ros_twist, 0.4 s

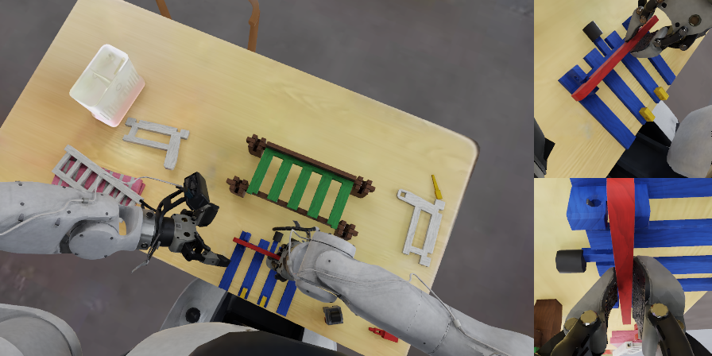R 237 25 42, -3 28 -96, -100 -1 3, 10. L 227 149 139, 30 -81 -50, -61 -56 56, 119. Camera 204 42 920, 22 9 -97, 39 -92 0

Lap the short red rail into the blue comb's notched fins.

right_twist: {linear: {x: 0.004, y: -0.001, z: -0.008}, angular: {x: 0.00, y: 0.00, z: 0.00}}
right_gripper: {position: 0.000}
left_twist: {linear: {x: 0.000, y: 0.000, z: 0.000}, angular: {x: 0.00, y: 0.00, z: 0.00}}
left_gripper: {position: 0.120}
